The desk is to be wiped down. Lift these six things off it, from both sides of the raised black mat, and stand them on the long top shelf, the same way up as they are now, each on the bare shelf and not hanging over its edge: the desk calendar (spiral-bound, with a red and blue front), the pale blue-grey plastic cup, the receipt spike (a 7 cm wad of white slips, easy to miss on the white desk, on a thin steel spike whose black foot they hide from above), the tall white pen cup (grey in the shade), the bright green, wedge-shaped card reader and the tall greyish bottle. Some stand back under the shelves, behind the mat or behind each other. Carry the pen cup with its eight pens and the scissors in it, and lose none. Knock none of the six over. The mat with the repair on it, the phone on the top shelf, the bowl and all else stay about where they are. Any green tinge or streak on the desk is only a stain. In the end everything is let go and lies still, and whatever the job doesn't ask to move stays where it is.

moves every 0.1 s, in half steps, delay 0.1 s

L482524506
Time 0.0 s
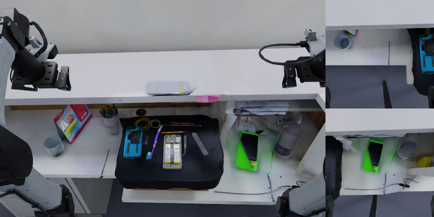C542 R589599383506588547600497494098 L410599392501590544600501495098

L467548513
L457562514
L457560510504502498500
L459558510506504497500
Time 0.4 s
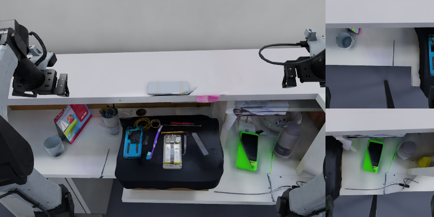C542 R589599383506588547600497494098 L405608395499591542600502497098

L461556508508504497500
L474534505508506497500
L476534502508506497500
L469540509510506497500
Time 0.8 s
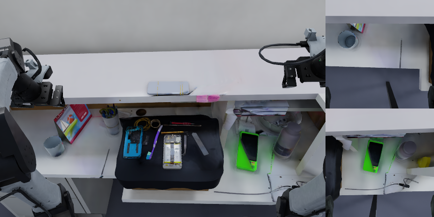C542 R589599383506588547600497494098 L397619397500591542600501498098

L463556508508504497500
L474540505506504497500
L476546504506506495500
L469554509508506495500
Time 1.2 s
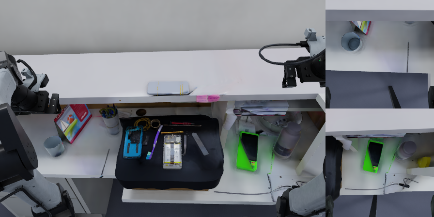C542 R589599383506588547600497494098 L391627398499589545600502498098

L461568508506504495500
L474552505504504496500
L476550504506506495500
L469554507510506495500
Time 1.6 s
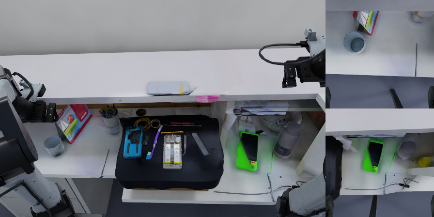C542 R589599383506588547600497494098 L386636399500588547600501498098

L462570506508504495500
L478554500503506494500
L480550502506506495500
L471552507512506497500
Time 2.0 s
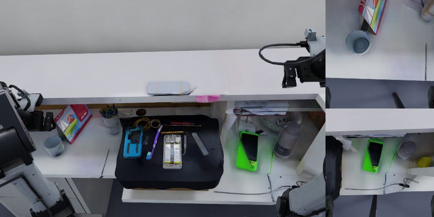C542 R589599383506588547600497494098 L379647400500587549600501498098

L464570504512504495500
L480556498505504493500
L484554502505506493500
L475554513512506497500
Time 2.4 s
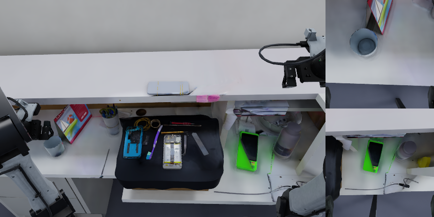C542 R589599383506588547600497494098 L373657400500585552600501498098

L469570511512506495500
L484558502505504493500
L487554507507506493500
L480554518510506497500
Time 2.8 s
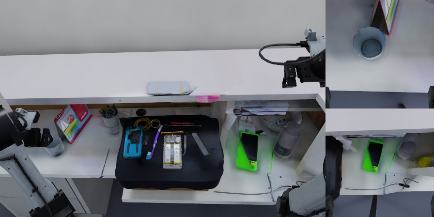C542 R589599383506588547600497494098 L368667402501583555600501497098

L476568517510506495500
L485554510508504495500
L491540515508504495500
L496530522508504497500
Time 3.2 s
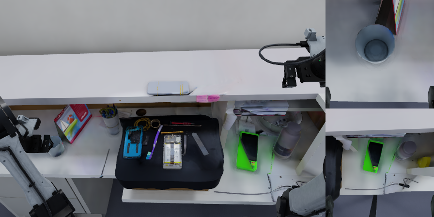C542 R589599383506588547600497494098 L364678404501582558600501496098

L498532524506504495500
L498524524506504495500
L495514529506504497500
L491504531508502499500
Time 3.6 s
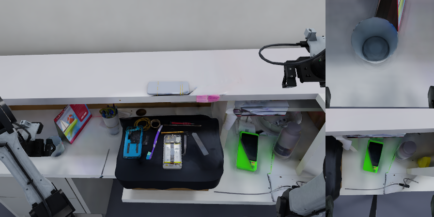C542 R589599383506588547600497494098 L364685404503582557600499496098

L489498535510502501500
L491498533510502501500
L491500533508502499500
L491500531508502499500
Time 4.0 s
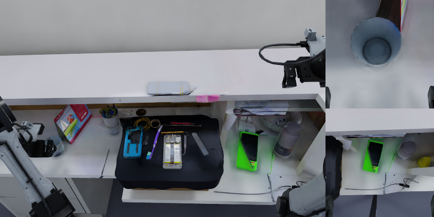C542 R589599383506588547600497494098 L364687406503582558600500495098

L493496529508502499500
L493490527508500499500
L494488525508500499500
L492486525508500499500
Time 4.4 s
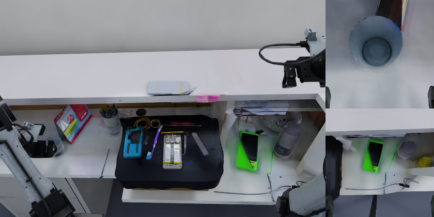C542 R589599383506588547600497494098 L364689407503582558600500495098

L492486523508500499500
L492488523508500499500
L496490519506502499500
L501494510
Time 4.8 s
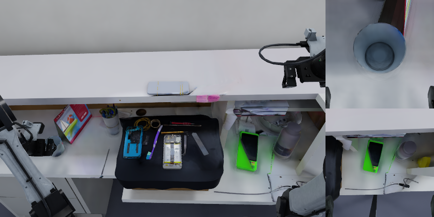C542 R589599383506588547600497494098 L362688409502580559600501495098

L503496506
hold
hold
hold
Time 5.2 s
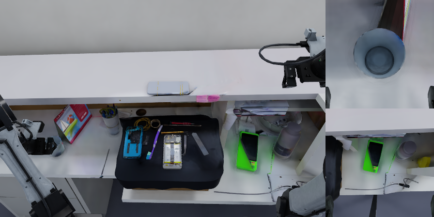C542 R589599383506588547600497494098 L363687410503579561600500495098

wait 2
L501524514
L501546532
L502560540
L502556536
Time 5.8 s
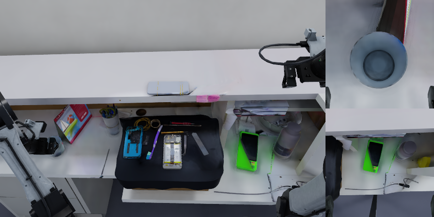C542 R589599383506588547600497494098 L363692414505579561600500493098

L495544531
L490526519498494502500
L487522515498494502500
L487520513498494504500
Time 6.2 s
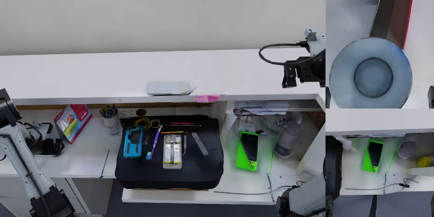C542 R589599383506588547600497494098 L365699419507579561600498492098

L489522515498494504500
L493520511496496504500
L491518509496496504500
L489516509499496506500
